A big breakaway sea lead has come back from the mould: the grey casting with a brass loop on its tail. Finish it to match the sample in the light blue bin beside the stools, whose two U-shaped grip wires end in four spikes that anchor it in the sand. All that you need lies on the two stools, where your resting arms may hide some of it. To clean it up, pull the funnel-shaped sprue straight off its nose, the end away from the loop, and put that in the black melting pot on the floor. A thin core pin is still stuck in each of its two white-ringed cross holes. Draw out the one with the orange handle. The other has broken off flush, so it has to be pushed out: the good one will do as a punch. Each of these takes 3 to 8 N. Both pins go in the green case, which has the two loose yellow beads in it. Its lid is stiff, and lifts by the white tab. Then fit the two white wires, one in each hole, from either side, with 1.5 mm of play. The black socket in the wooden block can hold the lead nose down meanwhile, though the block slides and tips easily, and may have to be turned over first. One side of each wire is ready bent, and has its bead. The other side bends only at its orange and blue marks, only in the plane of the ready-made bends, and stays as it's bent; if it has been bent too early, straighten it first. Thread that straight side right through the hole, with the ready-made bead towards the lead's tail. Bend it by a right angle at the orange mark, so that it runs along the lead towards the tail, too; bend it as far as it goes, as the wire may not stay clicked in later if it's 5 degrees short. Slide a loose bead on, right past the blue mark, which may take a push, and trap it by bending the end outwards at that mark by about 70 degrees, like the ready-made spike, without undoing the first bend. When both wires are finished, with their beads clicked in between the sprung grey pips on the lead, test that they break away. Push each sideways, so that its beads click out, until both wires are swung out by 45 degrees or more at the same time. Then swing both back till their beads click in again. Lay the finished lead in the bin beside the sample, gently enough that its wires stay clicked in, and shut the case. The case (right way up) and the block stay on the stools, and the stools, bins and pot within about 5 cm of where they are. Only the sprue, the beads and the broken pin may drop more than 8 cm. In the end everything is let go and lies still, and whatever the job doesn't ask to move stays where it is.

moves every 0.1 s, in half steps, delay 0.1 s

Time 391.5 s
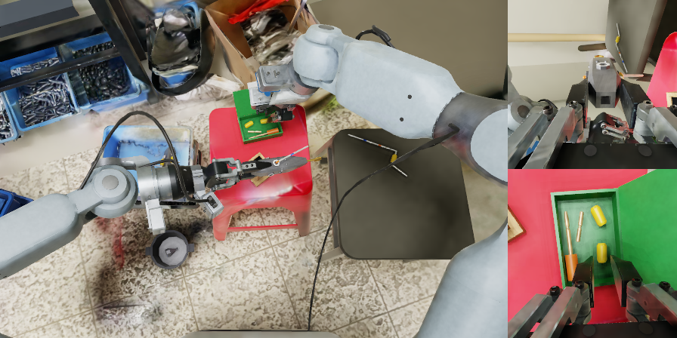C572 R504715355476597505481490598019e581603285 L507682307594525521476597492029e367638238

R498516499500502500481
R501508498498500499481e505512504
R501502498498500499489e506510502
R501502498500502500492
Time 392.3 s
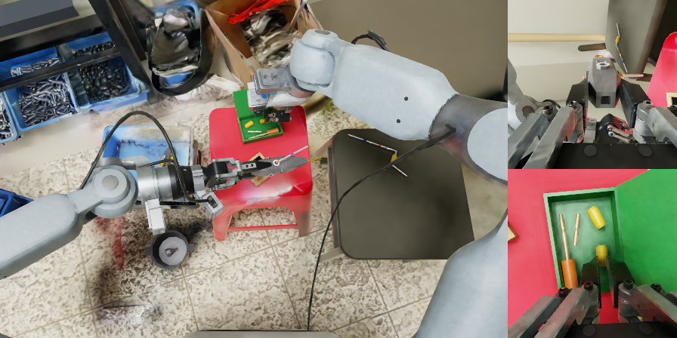C572 R504716355476597506482490598009e582604286 L507682307594525521476597492029e367638238

R542420489494488504492
R558418484491476509492e556492470
R573422484487474513492e561506476
R569422483485472514492
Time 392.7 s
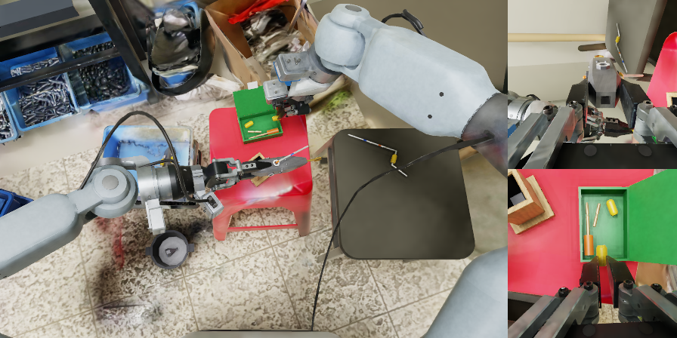C572 R512702350472596496470495595009e589601281 L507682307594525521476597492029e367638238

R570422481487470513492
R571420482487472513492
R561442470490480511492
R548464463493486508492
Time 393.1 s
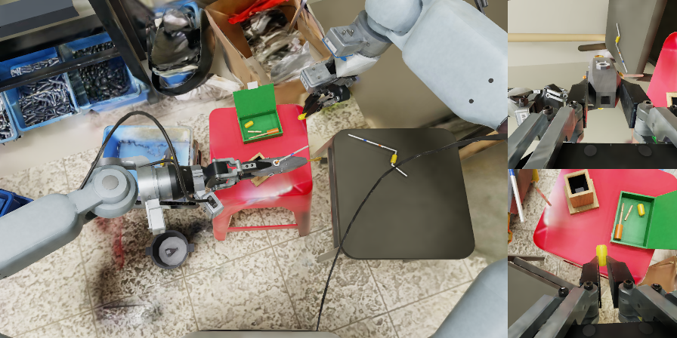C572 R524687344466592479450501587009e596602277 L507682307594525521476597492029e367638238

R534482461494490504492
R517494461
R512504458e518476470
R511508460e514472471
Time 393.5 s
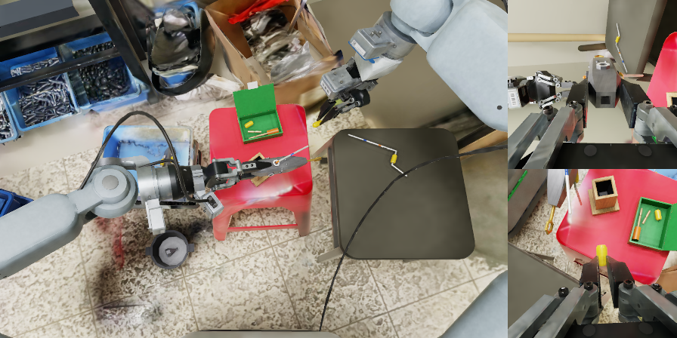C572 R530684336464590475445502584009e602601273 L507682307594525521476597492029e367638238

R513508466
R508506475
R503504480
R499502483e496480488
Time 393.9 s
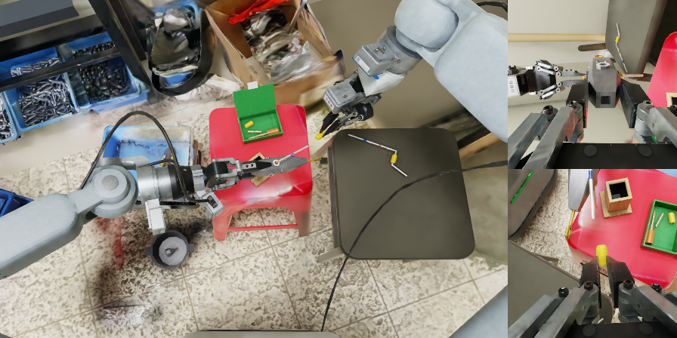C572 R531685330464590475445502584009e604598269 L507682307594525521476597492029e367638238

R498500487e489476490
R497500491
R492500491
R491498491
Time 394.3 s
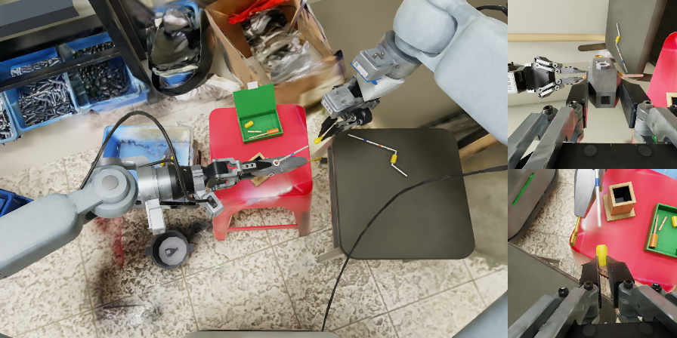C572 R530684328464590475445502584009e603595267 L507682307594525521476597492029e367638238

R494498494
R497500497e489484496
Re488486498
R504502499
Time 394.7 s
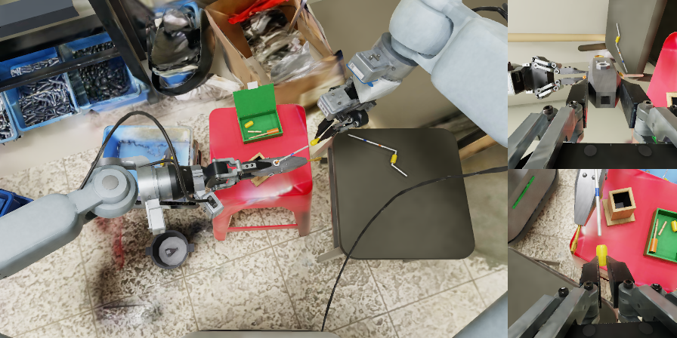C572 R528684327464590475445502584009e602593267 L507682307594525521476597492029e367638238

R504502499
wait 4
R494498498
R491496497
R489496494
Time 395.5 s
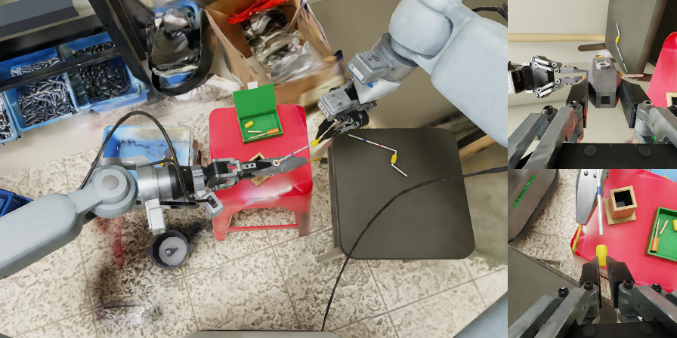C572 R528684327465590475445502584009e602592267 L507682307594525521476597492029e367638238

R487496494
R487496494
R487496494e485480495
R487496494e481478494
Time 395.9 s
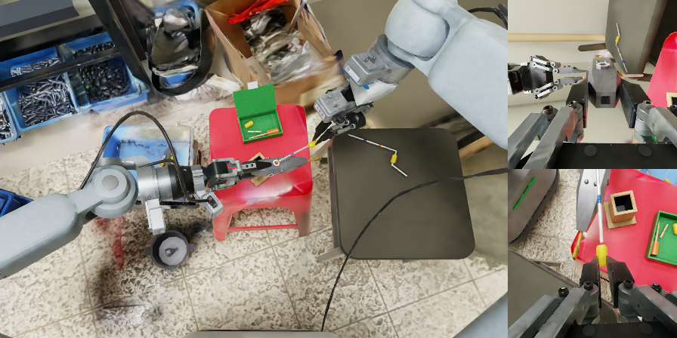C572 R526683326464590475445502584009e601591266 L507682307594525521476597492029e367638238

R490498492
R490498492
R493498496
hold
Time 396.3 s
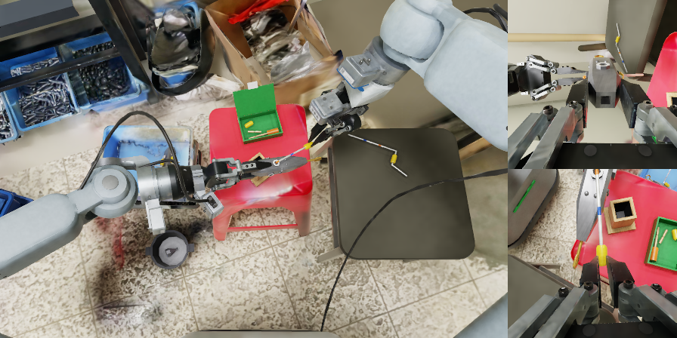C572 R525683324465590475445502584009e599589265 L507682307594525521476597492029e367638238

hold
hold
R492498493504504508492
R485494489508506513492
R485494476502516507492
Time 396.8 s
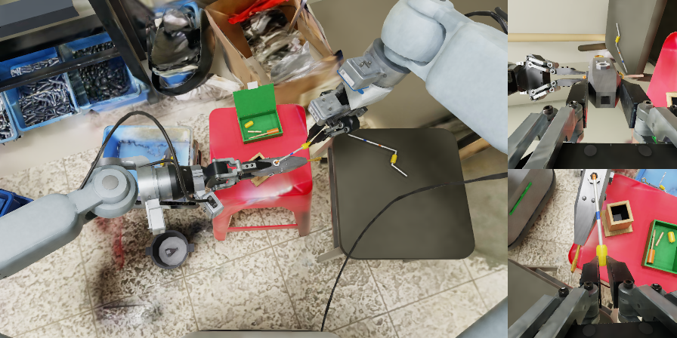C572 R523682324461589477447498585009e600588264 L507682307594525521476597492029e367638238

R486494472496524499492
R487494470495528496492
R485494468495530496492
R485494470495528496492
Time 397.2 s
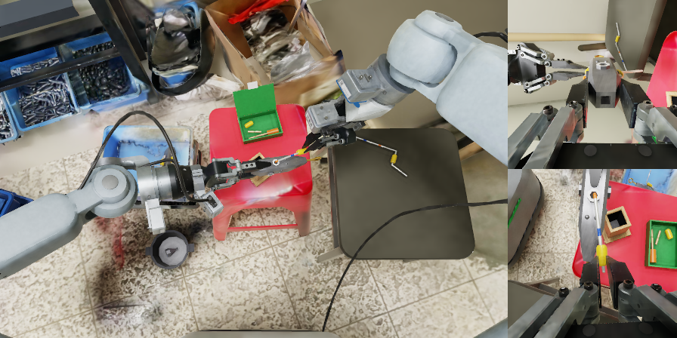C572 R521681320458589484464500593009e604586257 L507682307594525521476597492029e367638238

R488494473495522496492
R485496482497512497492
R483496488
R484498492e502504501
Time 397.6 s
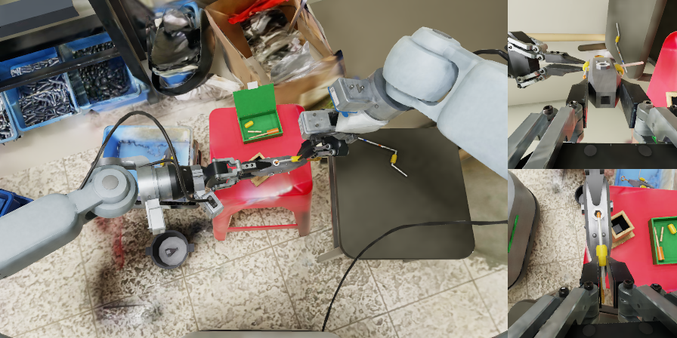C572 R519680317458590487476503597009e605583253 L507682307594525521476597492029e367638238

R484498492e503506503
R483498494
R485498495
R485498495
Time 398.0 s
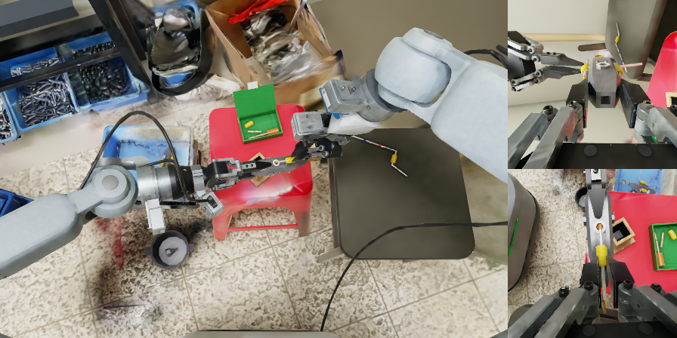C572 R516679316458590487476503597009e605583253 L507682307594525521476597492029e367638238

R487500496
R492502497
R497502497
hold
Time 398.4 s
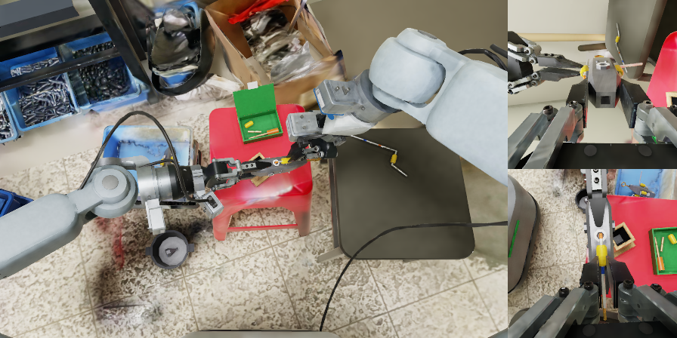C572 R514678315458590487476502597009e604583254 L507682307594525521476597492029e367638238

hold
R499502497499500502514
R499502497499500502512
R499502497500500500510
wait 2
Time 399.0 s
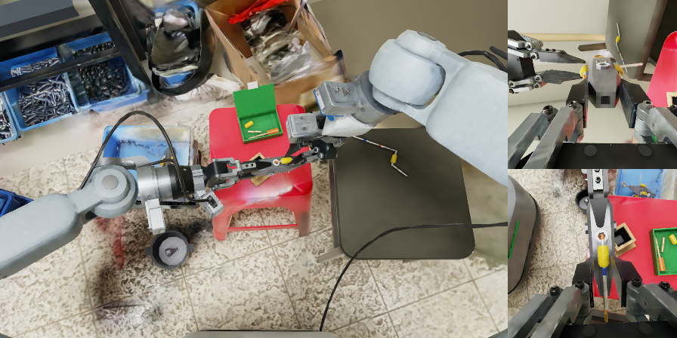C572 R514679315458590487476502597019e605583253 L507682307594525521476597492029e367638238

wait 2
R504500501497500516500
R508500503492500531500
R513504504489502539500
R513504504490502537500
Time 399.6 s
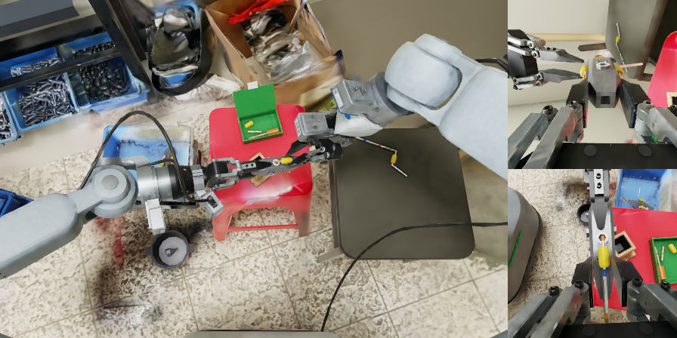C572 R514678315445582485475502597019e611589253 L507682307594525521476597492029e367638238

R516504503490502537500
R515506505490500537500e552578503
R515508505490500537500e547580505
R511506506489500539500
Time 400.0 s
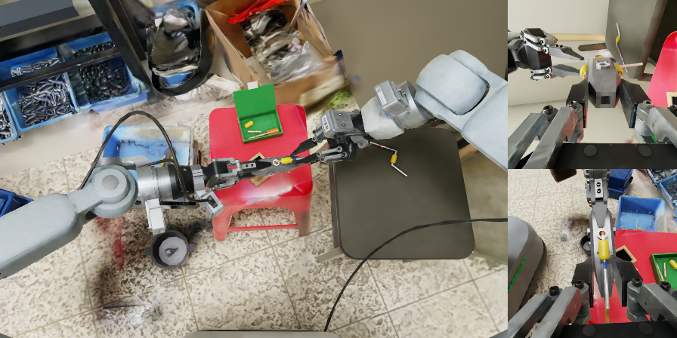C572 R516678315426564480475501597019e621603254 L507682307594525521476597492029e367638238

R511506506489502539500
R515510507490502537500
R515512505491500535500
R515514505491500535500
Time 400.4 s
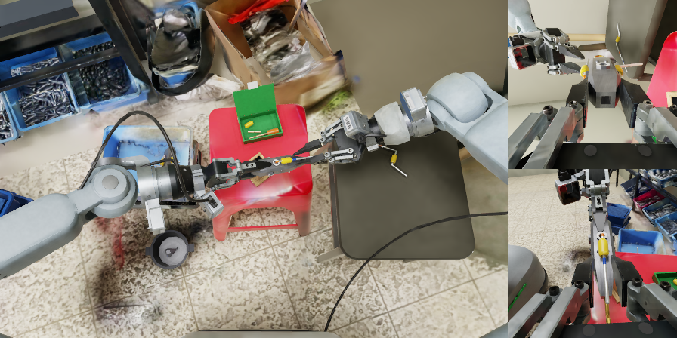C572 R518678316411539476474501597019e626616256 L507682307594525521476597492029e367638238

R515514505492502537500e511572516
R515516505492502537500e509578516
R511512506493502521480
R507508504496500505480
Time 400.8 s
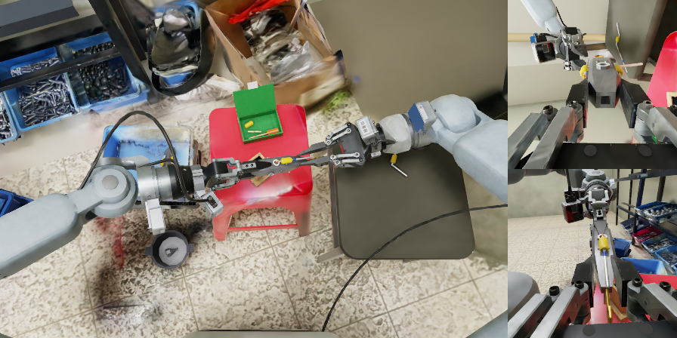C572 R520680316405515474474500597015e627627259 L507682307594525521476597492029e367638238

R503498503500500500489
hold
hold
hold
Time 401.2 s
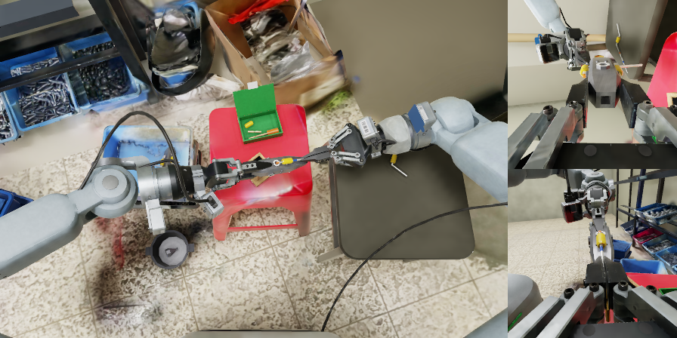C572 R520680316404513474474501597003e627628259 L507681306594525521476597492029e367638238

R501498503505500485498
R502496501508500469498
R504490501510500463498
R504492501510500463498
R502492501511500461498e504464476
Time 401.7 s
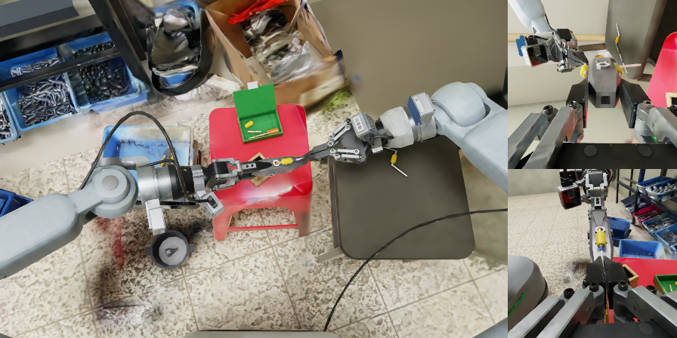C572 R520680316410535475474501596003e627621256 L507682306594525521476597492029e367638238

R502492501511500461498e500466481
R500492500510500463498
R500492500510500463498
R500494500510500463498
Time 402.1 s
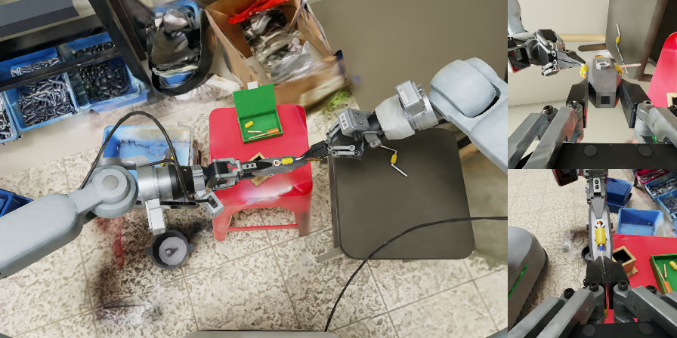C572 R520679316423559478474502597003e626613253 L507682306594525521476597492029e368637238

R500494500511500461498
R498494499511498461498
R498494499511498461498e468452508
R498494499510500463498e463454509
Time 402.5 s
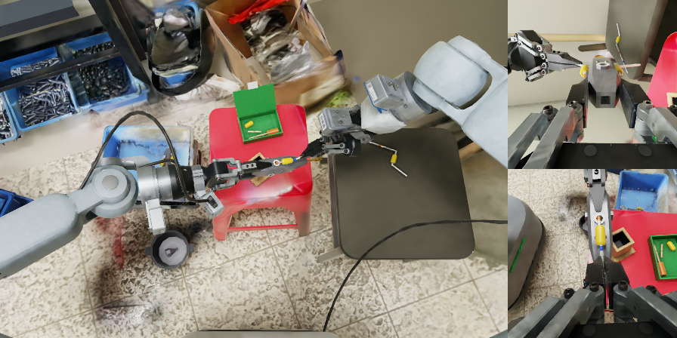C572 R520678316442580483475502597003e620602253 L507682306594525521476597492029e368637238

R497494497510498463498
R496494499511498461498
R496494499509498461498
R497494497509498461498
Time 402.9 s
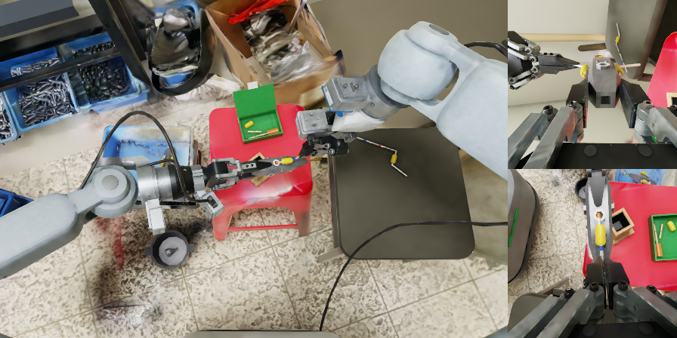C572 R519678317466593489476503597003e611591255 L507682307594525521476597492029e367638238

R497496497508500463498
R497496497505500478514
R499498497503498492514e478480495
R501500498500498500511e491490495
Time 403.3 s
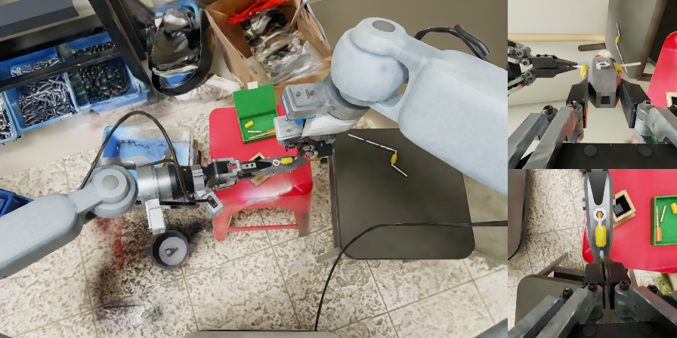C572 R519677316485599493476503597008e600582257 L507682307594525521476597492029e367638238

hold
hold
hold
hold
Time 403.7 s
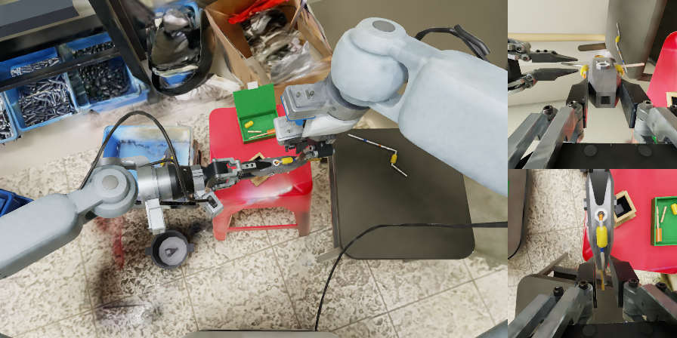C572 R519677316485599493475503597015e599581256 L507682307594525521476597492029e367638238

R506474502
R510450501
R512434508
R512434508e482466466
R508460507e481472475
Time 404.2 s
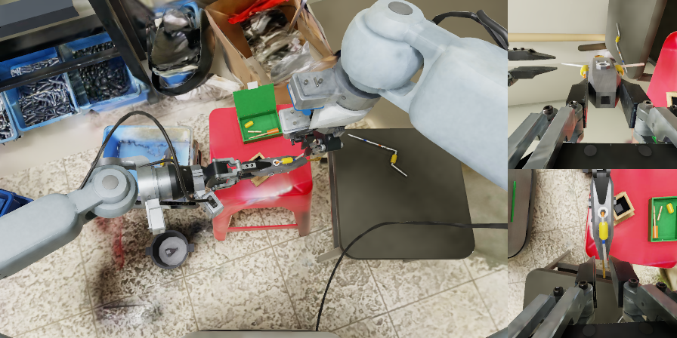C572 R520668316485599492475504597015e599578253 L507682307594525521476597492029e367638238

R506486506
hold
hold
hold
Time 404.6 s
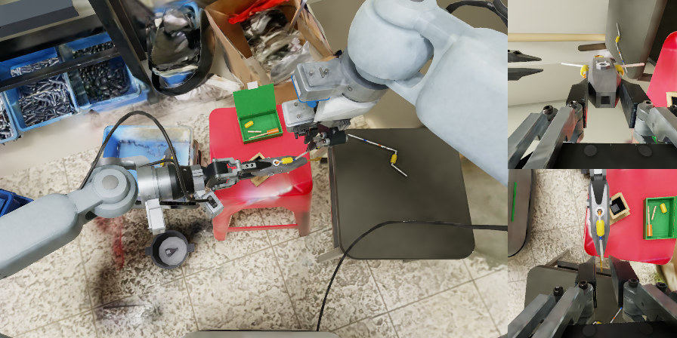C572 R521665317485599493475503597015e597575250 L507682307594525521476597492029e367638238

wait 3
R532498500
R561496501
R571494503
R570502500501498498511e527502471
R571508503503494499511e524504472
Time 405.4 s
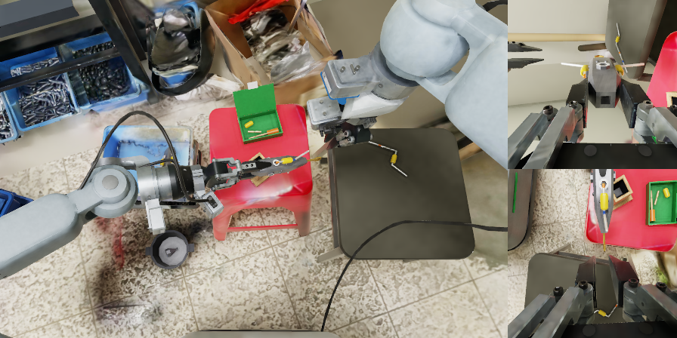C572 R534664317485599493474503597018e603577246 L507682307594525521476597492029e367638238

R571512503503492497508
R566522505503484497500 L500500500501500496490
R561534508504476495500 L500500500503500492490
R546532507501480496500 L498504499
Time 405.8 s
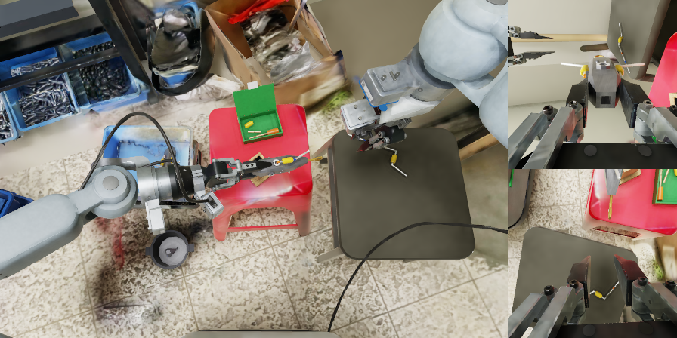C572 R547668319489599495463500593025e607579243 L507681306595522521479598494029e367638238

R540540507502478494500e499500502 L497504501502498494490
R544548513506470494500e497498503 L499500502503498492490
R551554513507468492500 L497504501501500492490
R547552509504468493500 L497504501501500492490
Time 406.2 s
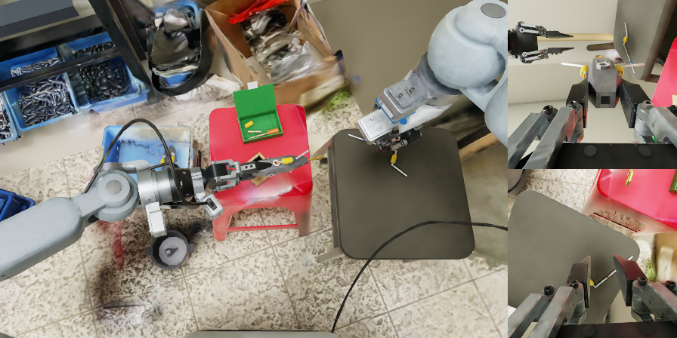C572 R555676321494600497447499585025e608580243 L507681306596518522483598495029e368639238

R546554509504468493500 L499506502501500492490
R545554511504466493500 L500504500501500490490
R543556510504466493500e506510508 L499504502501500490490
R543556510504468493500e508512507 L499506502501500492490
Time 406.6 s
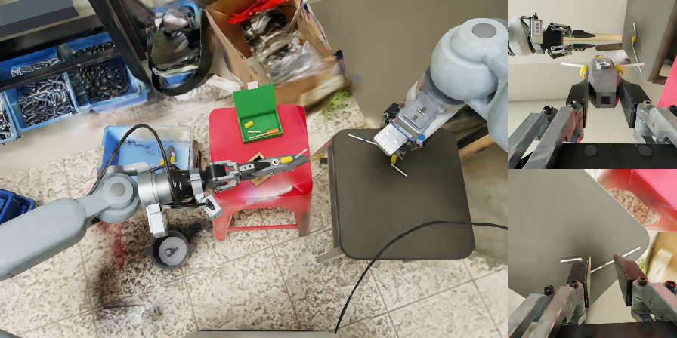C572 R564686323500600501428499569025e611584245 L507681306597510522490599496029e368640240

R546556509504468493500 L499506502503500492490
R543556510506468496500 L499504502503498492490
R541560509504470495500 L500504500
R534560505504474495500
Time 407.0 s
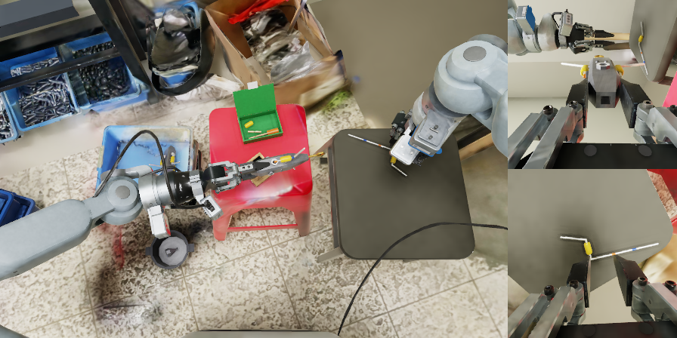C572 R573697325505600506414501550025e615588246 L507681307597505523496600498029e368642241

R525550502501480496500e532542506
R511544499500488500500e527540509
R499538502
R497532501
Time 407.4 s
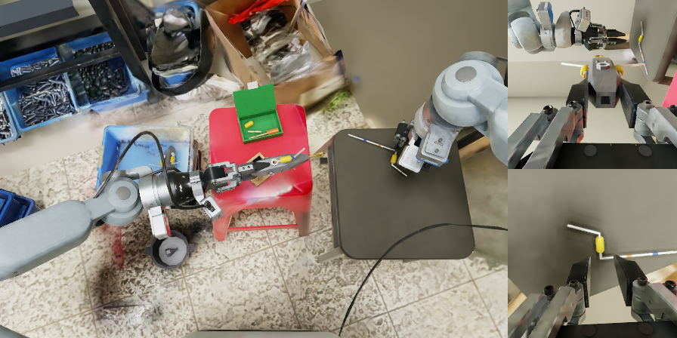C572 R579706326507599508408503539025e619595248 L507682307597505523496600498029e368642241

R497528501500498500500
R499522502
R498518499e511520506
R497516501e511520504
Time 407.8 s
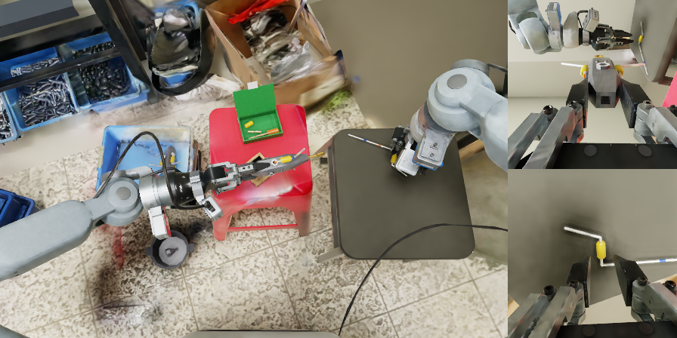C572 R579711326507599509408503538025e620597250 L507682307597505523496600498029e368642241

R498516499
R499516502500498500500
R499514502
R497508501
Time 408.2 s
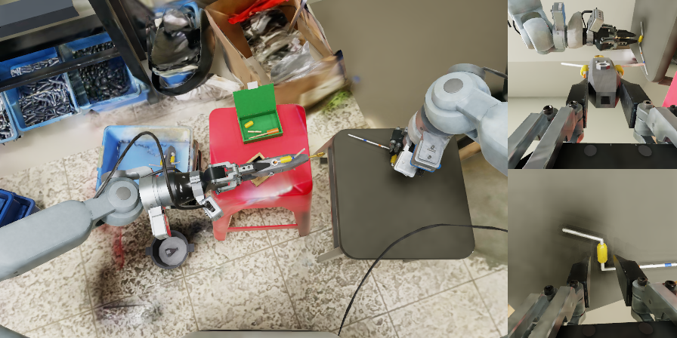C572 R579714326507599508408503538025e621599251 L507682307597505523496600498029e368642241

hold
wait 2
R499506504
R499512504
R499516502
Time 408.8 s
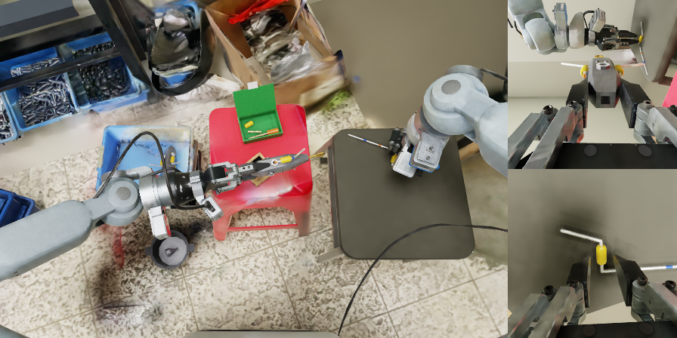C572 R579716327507599508407503538025e621600251 L507682307597505523496600498029e368642241

R499516502
R500510500500500500474
R500504500500500500474
R499500502502500501484
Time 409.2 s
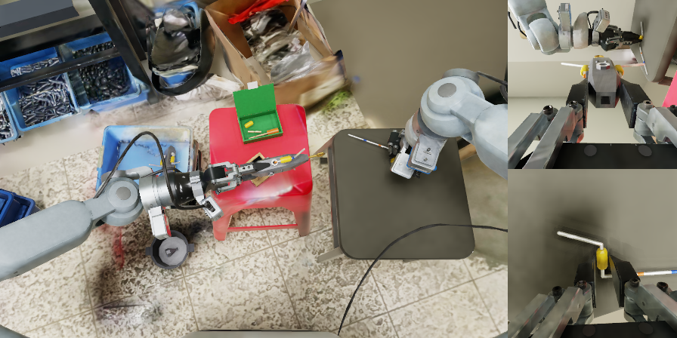C572 R579718327507599508407503538013e621601252 L507682307597505523496600498029e368642241

R500500500502500501491
R498500499500500500491
R499500497500500500491
R499468497
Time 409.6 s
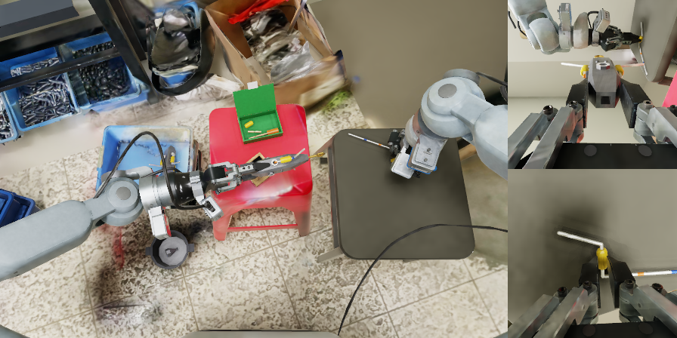C572 R579718327507599509407503538010e621601252 L507682307597505523496600498029e368642241

R499438497
R483428488499506502491
R468436475499510502491e509492472
R456456462499514502491e510496476
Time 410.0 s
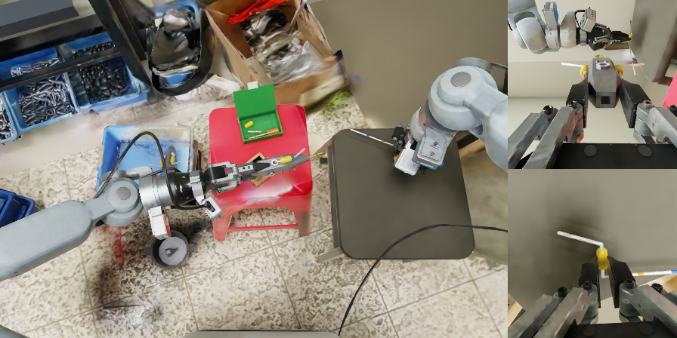C572 R577708325506600507409503541010e621598248 L507682307597505523496600498029e368642241

R445472456500516506491
R445478450499516504491
R465484467499510502491
R465486467499510502491
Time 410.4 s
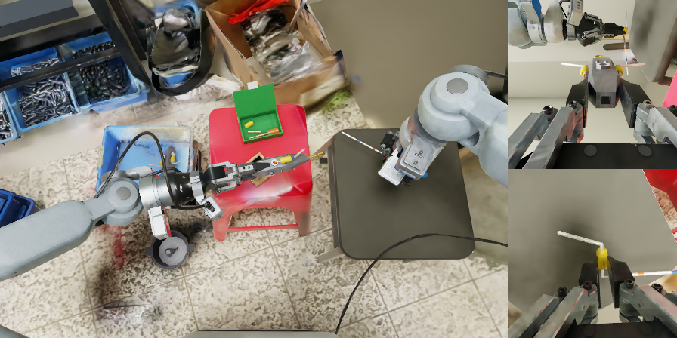C572 R568702317504600506414501552010e622596245 L507682307597505523496600498029e368642241

R458484456497516503491
R447480449497516503491
R465486467499510502491e486476491
R465486467499510502491e485474489
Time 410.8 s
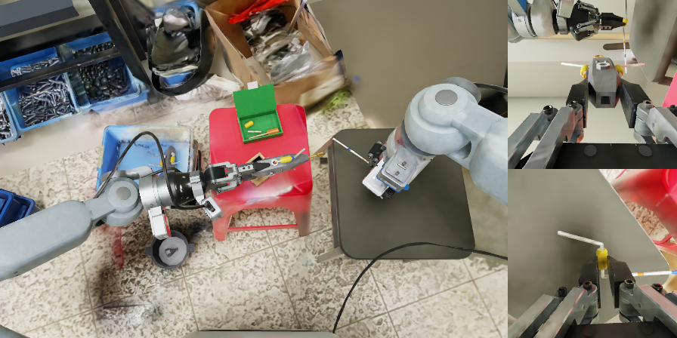C572 R559699310502600504421499561010e621593243 L507682307597505523496600498029e368642241

R457484458497516501491
R447482449497518501491
R466488468499510502491
R466488468499510502491
